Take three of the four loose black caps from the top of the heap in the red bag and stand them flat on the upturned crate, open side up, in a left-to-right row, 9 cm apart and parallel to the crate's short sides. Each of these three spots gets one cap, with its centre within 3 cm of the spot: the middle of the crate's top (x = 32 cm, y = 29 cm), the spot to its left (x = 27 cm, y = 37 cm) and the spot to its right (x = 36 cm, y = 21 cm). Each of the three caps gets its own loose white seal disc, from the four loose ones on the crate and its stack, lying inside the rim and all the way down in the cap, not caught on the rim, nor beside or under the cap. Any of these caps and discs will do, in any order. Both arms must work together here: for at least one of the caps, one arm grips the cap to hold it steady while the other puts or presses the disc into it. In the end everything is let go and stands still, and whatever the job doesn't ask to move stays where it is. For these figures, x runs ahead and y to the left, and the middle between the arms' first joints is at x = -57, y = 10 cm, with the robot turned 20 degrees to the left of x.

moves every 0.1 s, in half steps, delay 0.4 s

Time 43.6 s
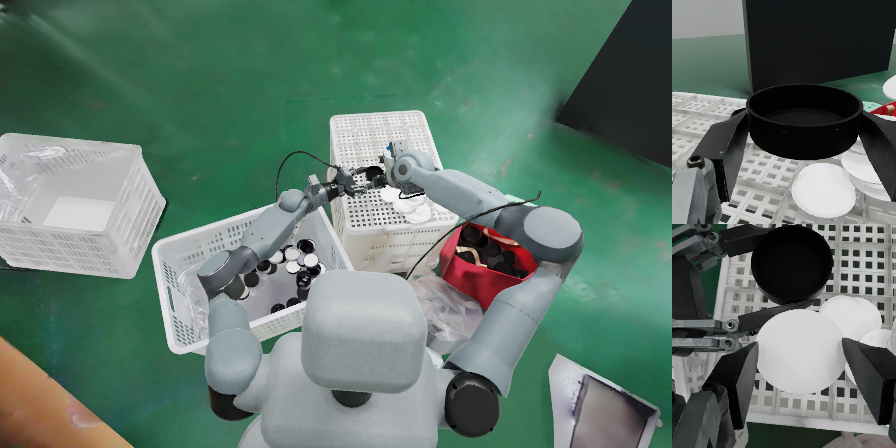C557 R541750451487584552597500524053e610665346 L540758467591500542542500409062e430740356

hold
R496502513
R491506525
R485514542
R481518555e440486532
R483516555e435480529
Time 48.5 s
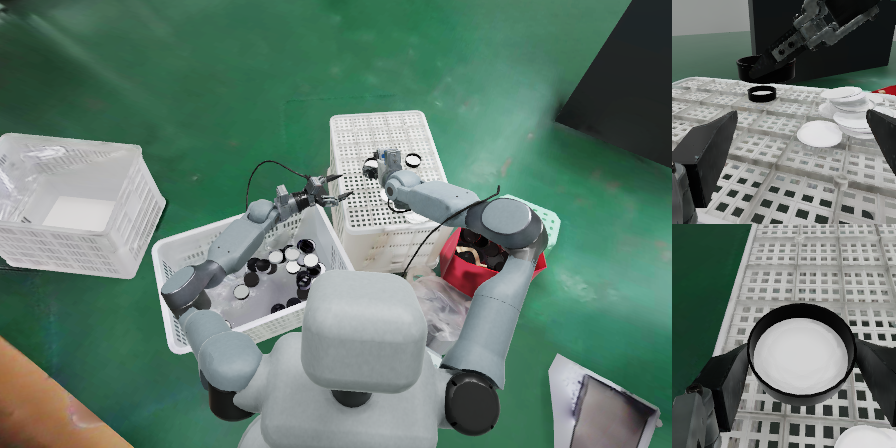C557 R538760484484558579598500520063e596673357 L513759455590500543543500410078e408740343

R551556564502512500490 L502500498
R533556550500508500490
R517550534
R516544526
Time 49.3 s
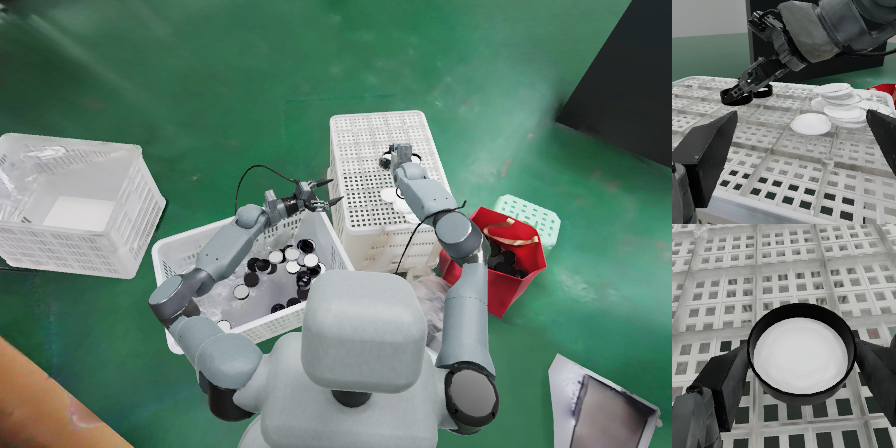C557 R556781509494558581600500508063e579701365 L508758452591500542542500409078e404740338

R498502498
R496502499
hold
hold
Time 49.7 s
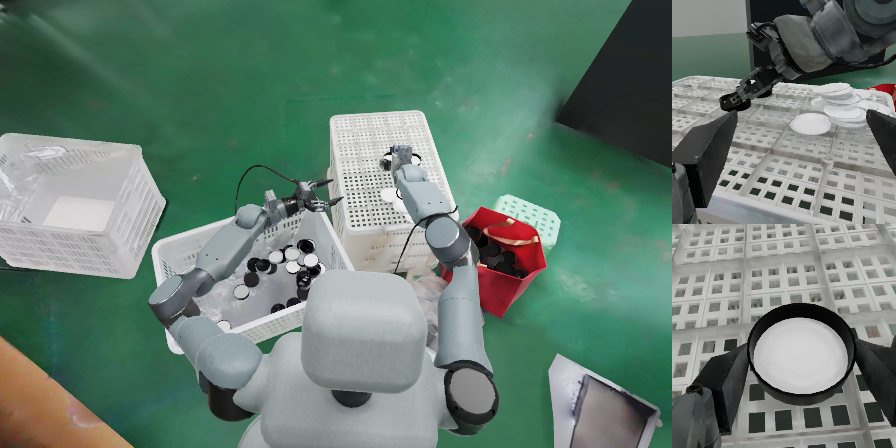C557 R557783510495558581600500507063e575705365 L508758452591500542542500409078e404740338

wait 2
R500502500500500500514
R500500500500500500512
R499484496500500500509
R499466494
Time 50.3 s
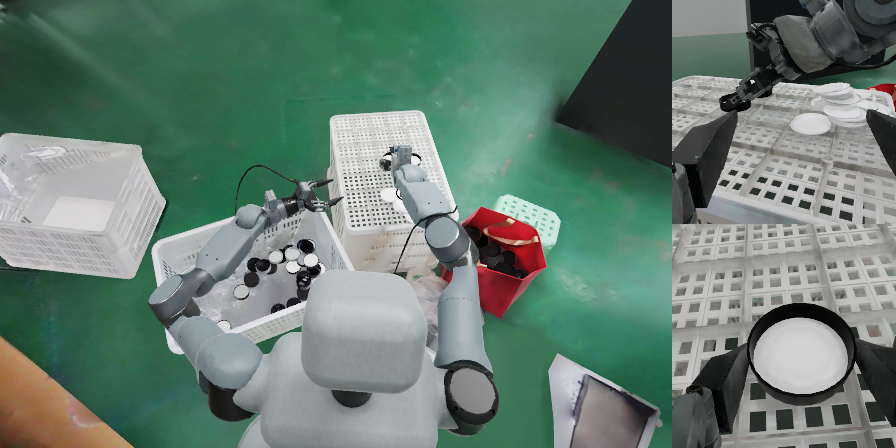C557 R557784510494558581600500507063e575705365 L508758452591500542542500409078e404740338

R517430480498500500500
R530406464496500499500
R566432437490498497500
R584474416483494496500
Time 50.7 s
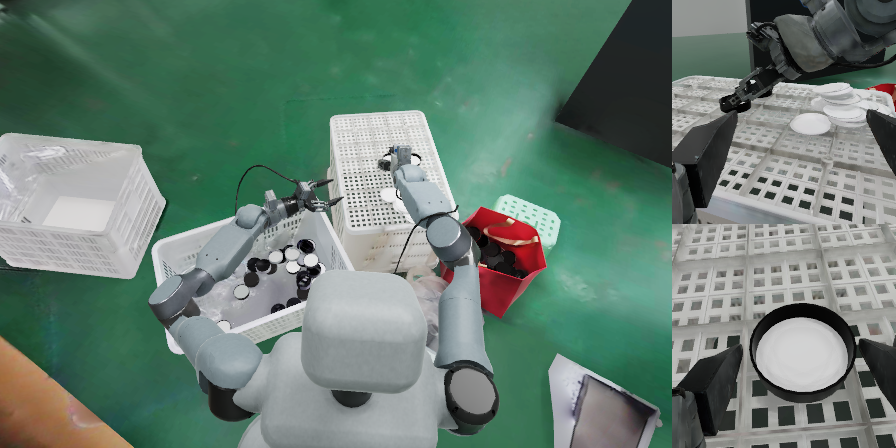C557 R557781509495558581600499507073e579700364 L508758452591500542542500409078e404740338

R610510403479496495500
R609504405479496495500e597460443
R605502408481496494500e587466440
R605500411481498496500
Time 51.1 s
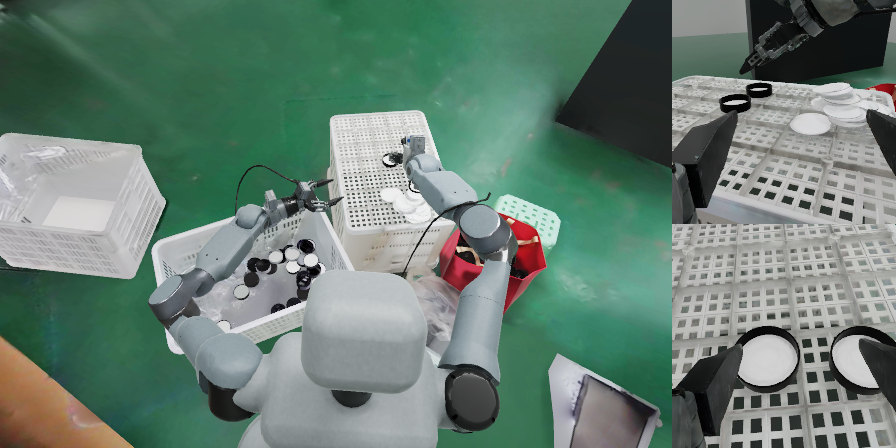C557 R571769498496564577600497508073e595685359 L508758452591500542542500409078e404740338

R607500411481498494500
R613498410481498494500
R613500410481498494500
R614500412481498494500
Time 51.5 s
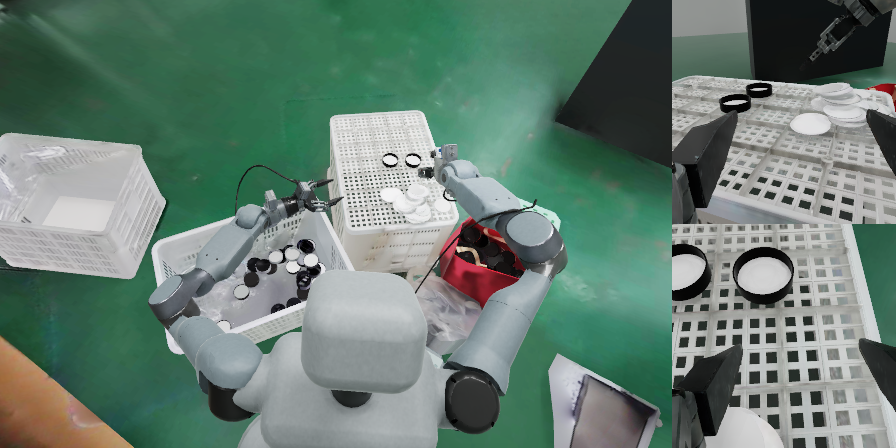C557 R593770480497574567599494511073e613677347 L508758452591500542542500409078e404740338

R614500412481498494500
R616498412481498494500e521462459
R618498412481498494500e511460464
R626496413481500492500
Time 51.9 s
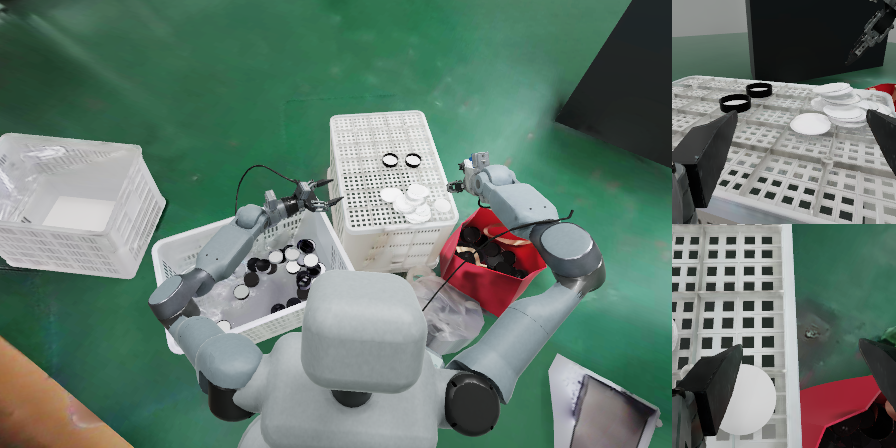C557 R616771462499583556599491514073e623670337 L508758452591500542542500409078e404740338

R626510413483502492500
R618524414483500492500
R599562422481500494500e495506511
R586590432483500494500e488522530
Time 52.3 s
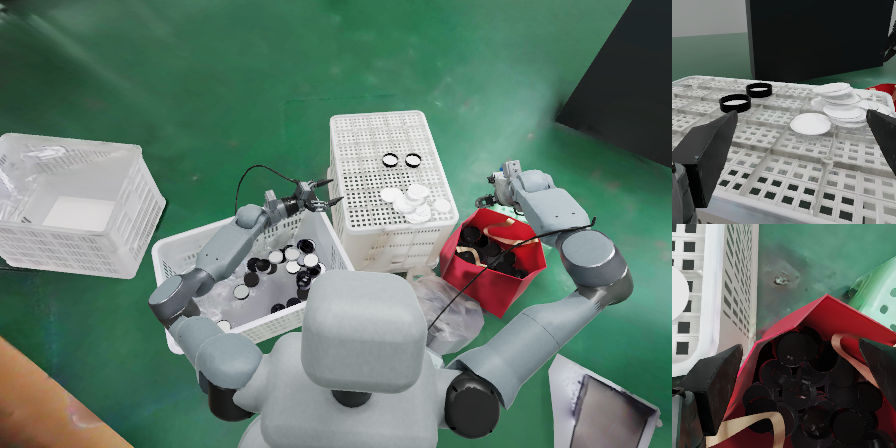C557 R639771443502590544598490518073e628665329 L508758452591500542542500409078e404740338

R565620443485498494500
R550634453487500496500
R530640468490500497500
R520636481494500497500
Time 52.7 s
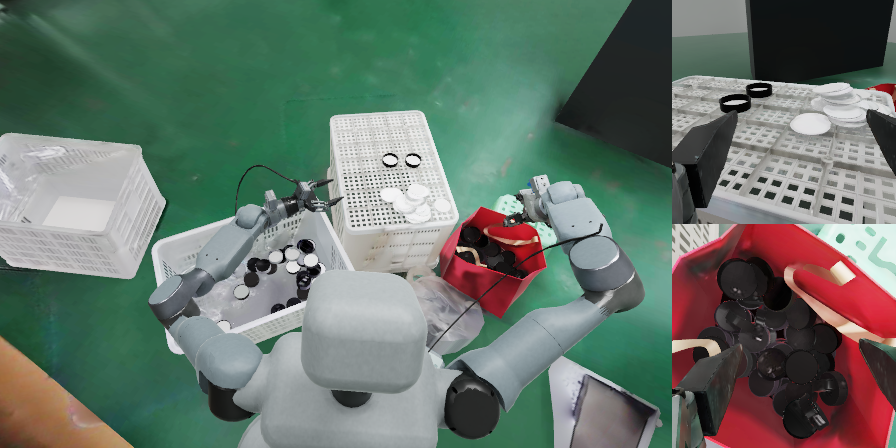C557 R658782429505594533597488520073e629668329 L508758452591500542542500409078e404740338

R513614490
R509594495
R506558501
R502538502
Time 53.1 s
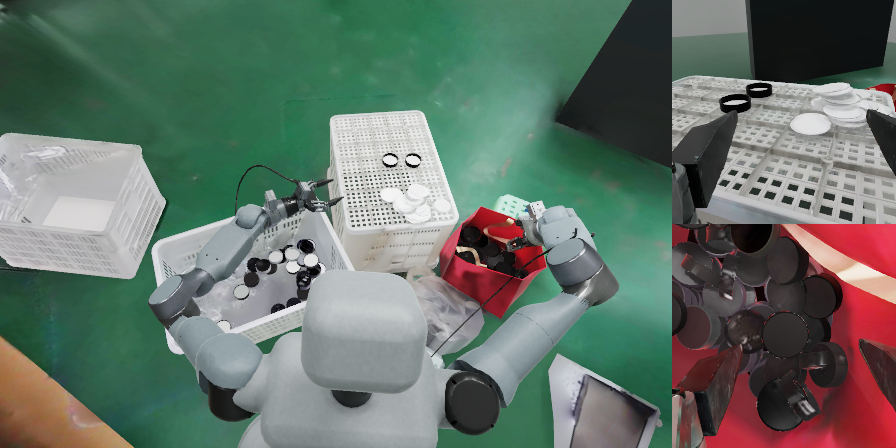C557 R666809421507596526597487521073e627682335 L508758452591500542542500409078e404740338

R501514506
R499504504
R499498504
R499498504
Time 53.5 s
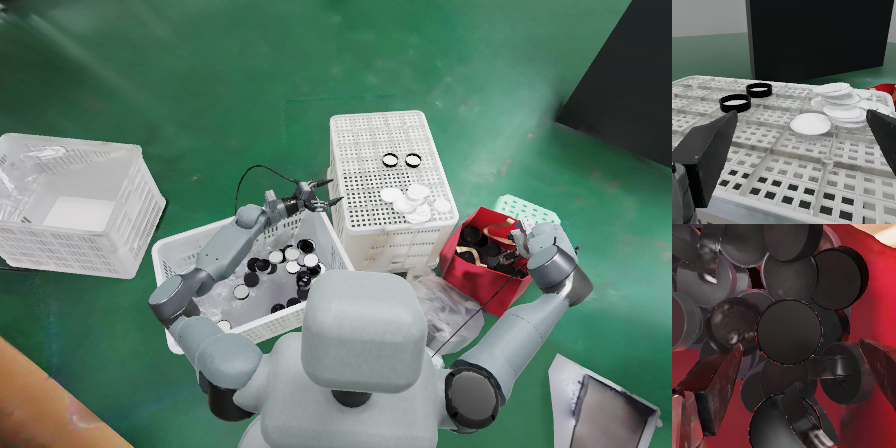C557 R667823420508596526597486521073e625693339 L508758452591500542542500409078e404740338

hold
hold
hold
hold
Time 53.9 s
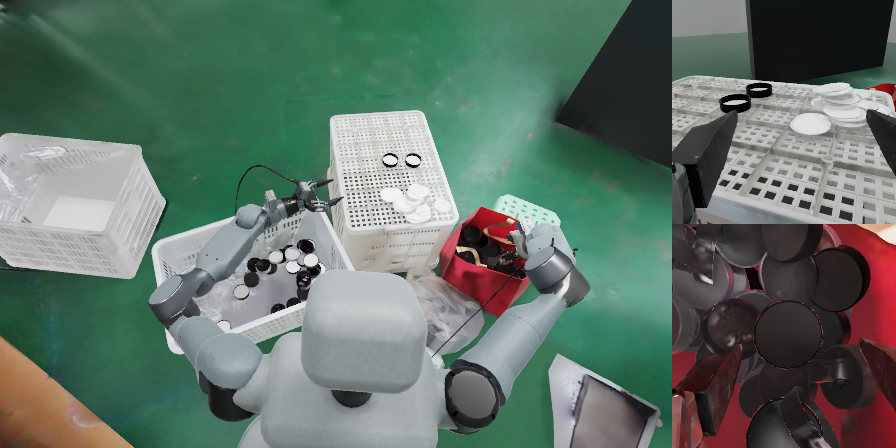C557 R667824420508596526597486521073e625695340 L508758452591500542542500409078e404740338

R500516500
R500530500
R502552498
R504564497
R504560497
R506548497
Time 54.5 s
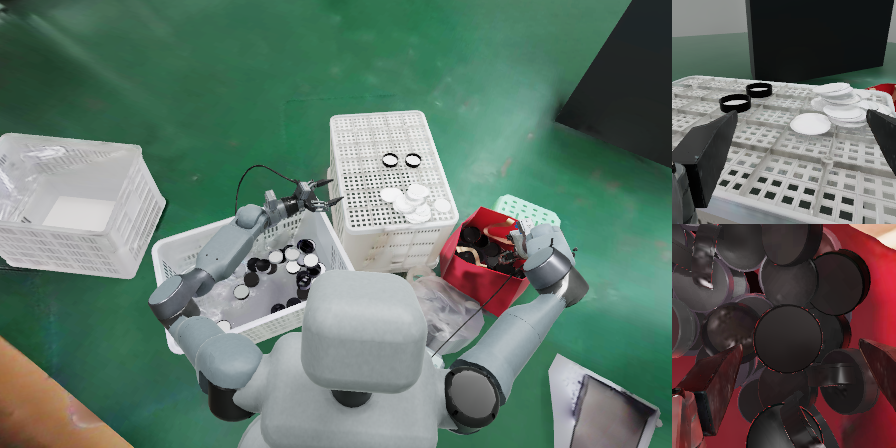C557 R667827420508596526597486521073e624698340 L508758452591500542542500409078e404740338

R506528503
R506518501
R504506501
hold
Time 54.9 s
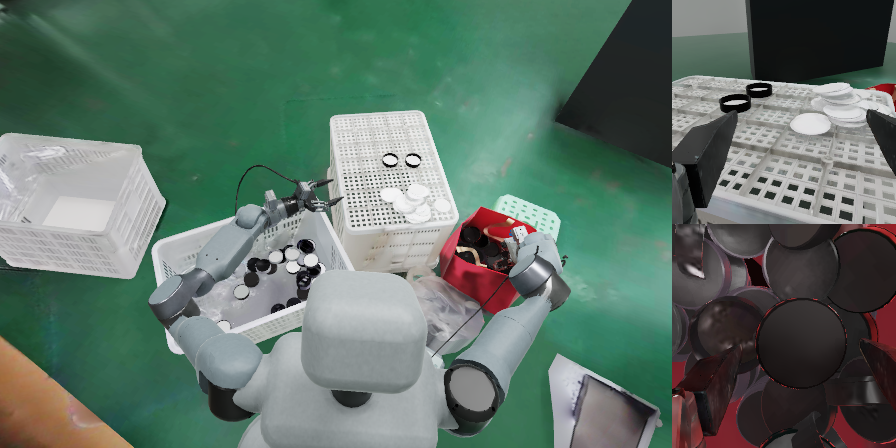C557 R666838420507596526597487521073e621708342 L508758452591500542542500409078e404740338

hold
hold
R500500500500500500479 L506500499496500499524
R500498500500500500479 L512500496491498495524
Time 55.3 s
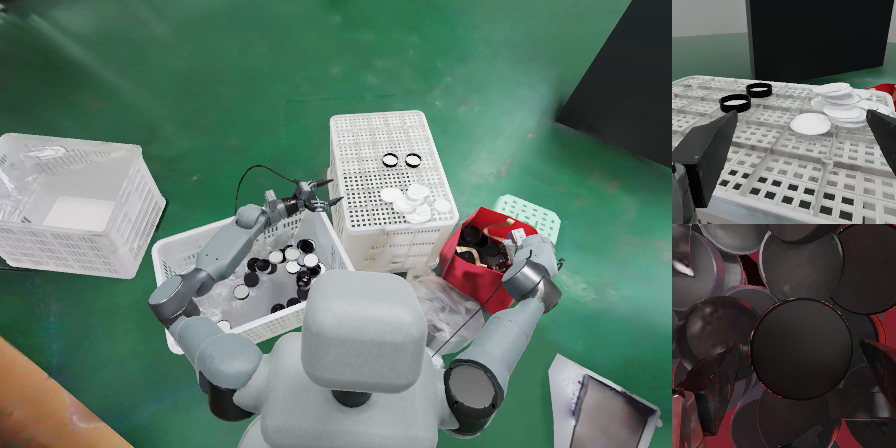C557 R667840420508596526597486521073e620712342 L508758452591500542542500409078e404740338

R500498500500500500484 L527496492478498489518
R502500500500500500489 L541494487468500484505
R502482500500500500489 L554490483463500479500
R502466500500500500489 L558490482458500475500
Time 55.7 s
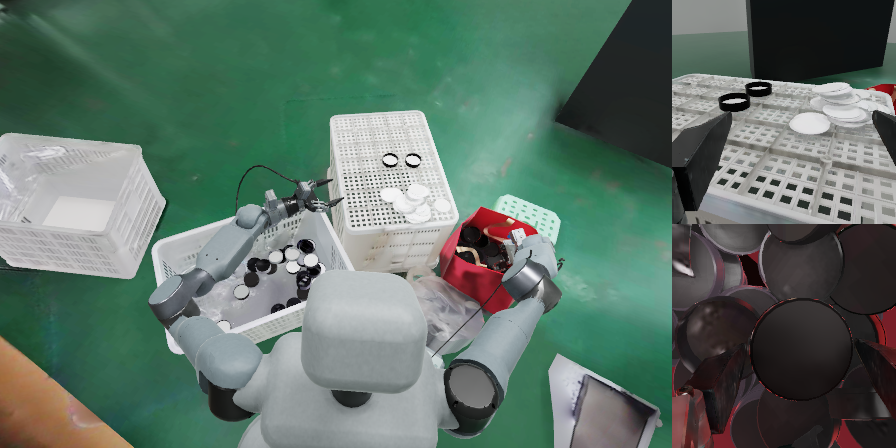C557 R667840420508596526597486521064e620712342 L509758452590500543543497410096e404741338

R500420502 L562492480456500473500
R497390496 L560490482456500475500
R484364502504498503490e529362474 L560490480456500475500
R472360500507498505490e527366460 L560488480456500475500e535540489
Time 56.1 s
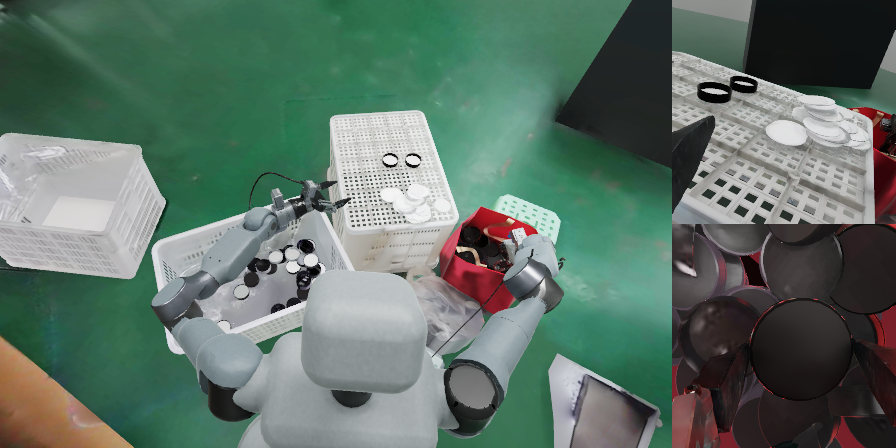C557 R667837421508596527597486521064e621706341 L518757449590499544542466415101e406743337

R455362498511496509490 L560490480454500476500e541544487
R442366502515494510490 L558488482454498474500
R418376505524492515490 L556488483456498473500
R402384507530490516490 L560490480456500475500
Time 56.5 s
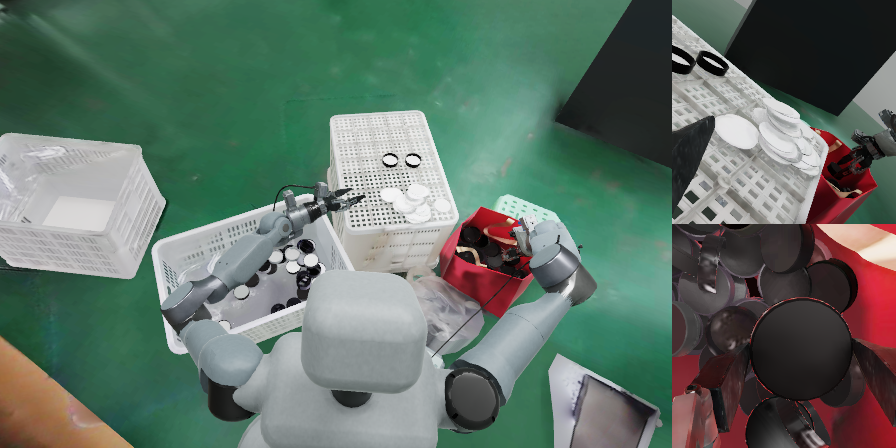C557 R666812421507595529597486522064e627685335 L529756446589499546534435432101e411749336

R383402503535488520490 L558490482456500475500
R370410507539486523490 L558486482456500475500
R360428506542484525490 L558490482456498475500
R356438509546484524490 L558488482456498475500
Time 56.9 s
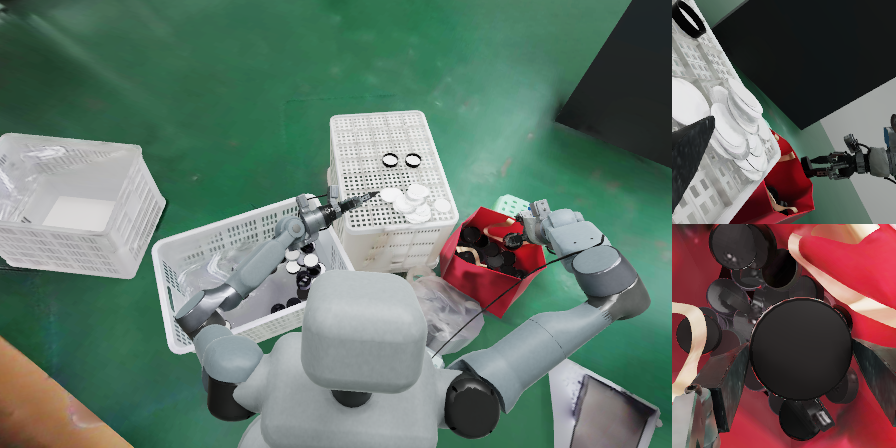C557 R653785423498589545597490524064e634667319 L540755443588498548521411459101e419757334

R350448508546484526490e536564425 L554490483458498475500
R350452508546484526490e529566448 L549488486461498477500
R350452510548484526490 L539492489467500482500
R350454508548484524490 L533492490476500485500
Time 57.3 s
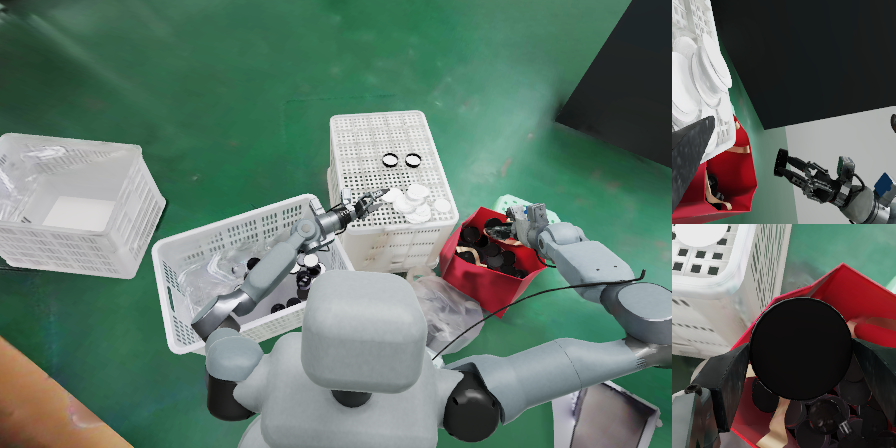C557 R628769427480569569595496531064e642667300 L551753440587499549504401491101e428762333

R352464507541484523490 L520496495485498490500
R350472512539484521490 L516498496489500493500
R356480521533486518490 L506498499e495494509
R360492523526488517490e473548598 L504498501e489490511
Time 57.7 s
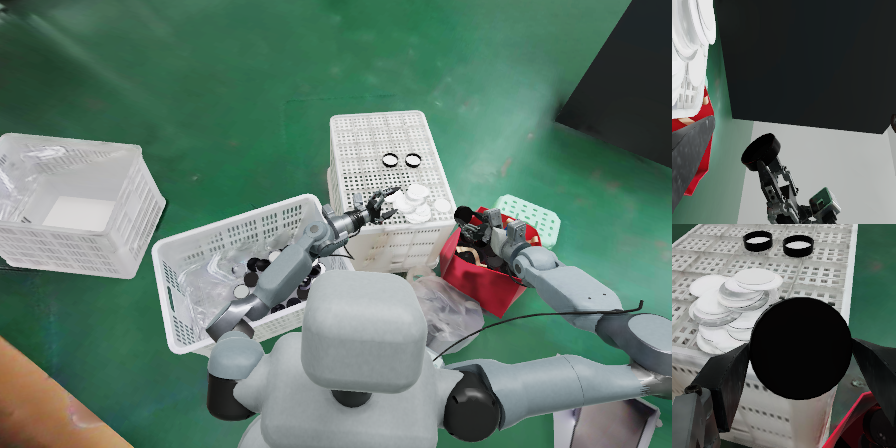C557 R599757430463536586592499540064e645676296 L559751438586499550491401514101e435766331

R382496526520492512490e478558576
R409502526513496508490
R440500520509496505490
R459502513506496503490e494534517
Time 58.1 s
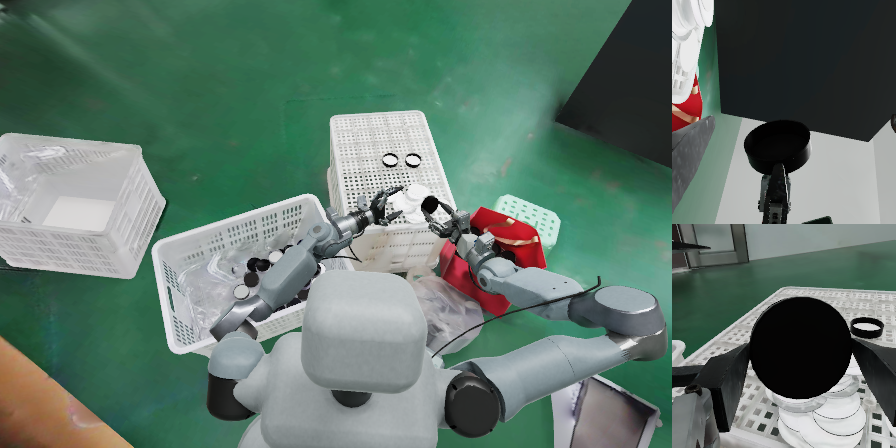C557 R570750434452508587587499549064e641680312 L561751437586499550488403519101e437766331

R487504508e503530496 Le489492508
R499502504 Le489492508
R504500501
hold
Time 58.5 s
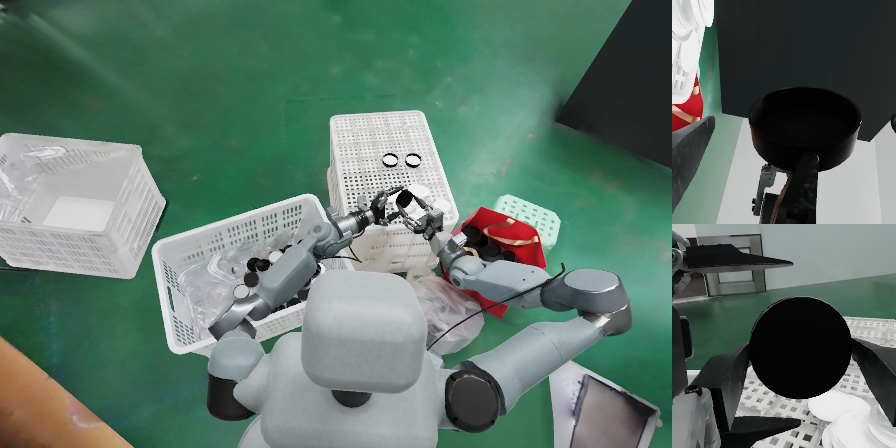C557 R556749438449499586586499551064e637687322 L561751437586499550488403519101e436765332

hold
hold
hold
hold
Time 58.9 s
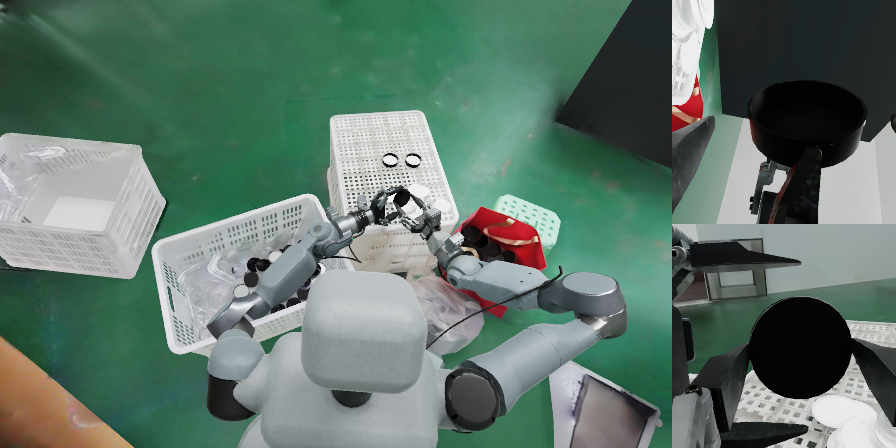C557 R556750438449498586586500551064e638690322 L561751437586499550488403519101e435765333

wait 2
L498500500500500502460
L498500500500500502460
L500498500500500500460
L502498498500500500479
L502500498500500500491
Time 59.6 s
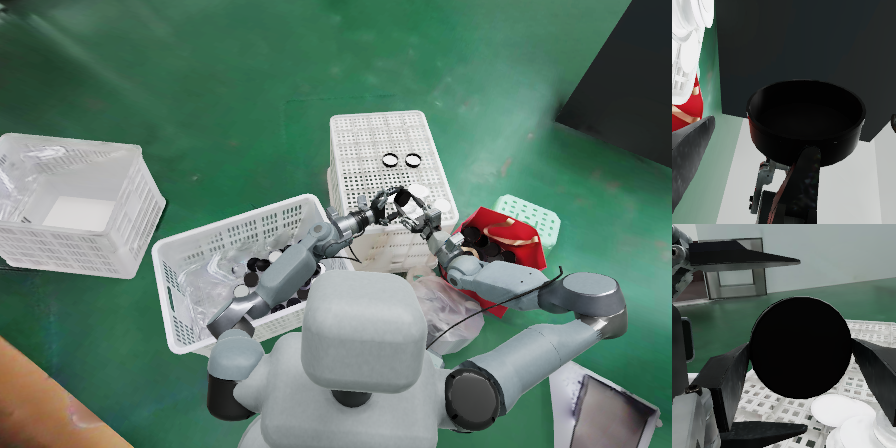C557 R556750438449498586586500551064e638690322 L561751437586499550488403519092e435765333

L502500498500500500491
R500500500500500500514 L502500498500500500491
R500500500500500500505
L492504513
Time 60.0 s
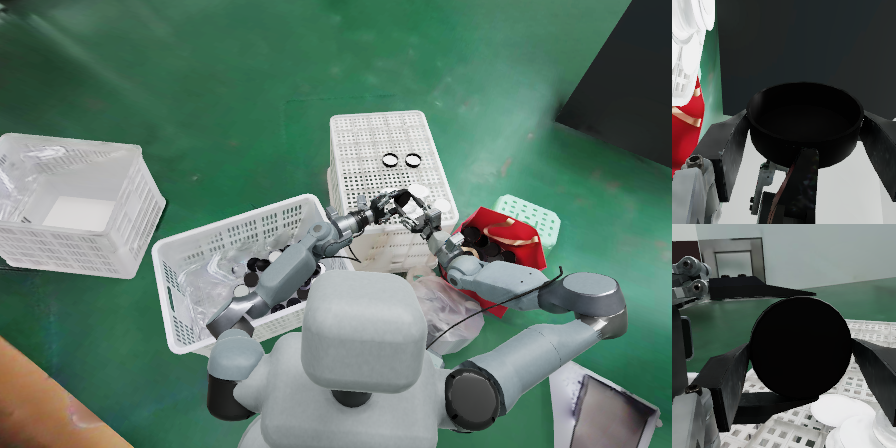C557 R556750438449498586586499551064e638690322 L561751437586500551488402519062e435764333

Re513526476 L482510531502500500490
R508504503496502497500e518526467 L463514559522500511490
R521506505492504497500 L450518579539502523490
R538508509485504494500 L451518571553502531490
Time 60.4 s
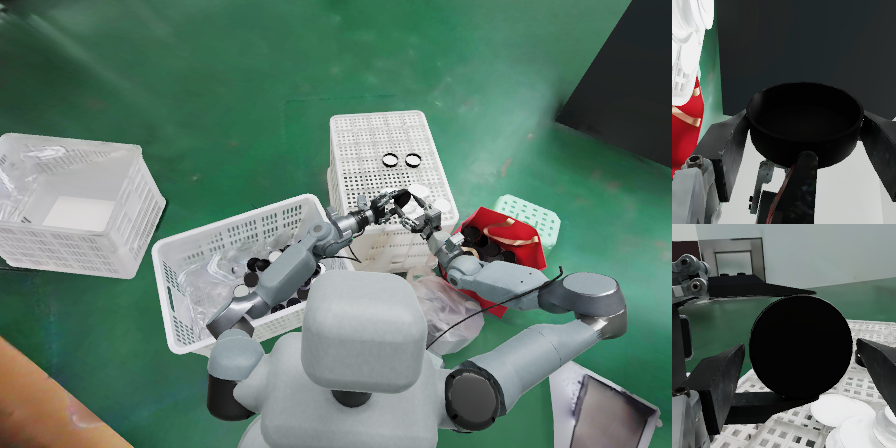C557 R556750438449498586586499551069e638690321 L561751437587500550489402519062e434763334

R558514513476504489500 L462516551561502536490
R583518519470508484500 L474514534564504538490
R598520523465508480500 L472512536564504538490
R604520527463510481500 L471510538564504538490
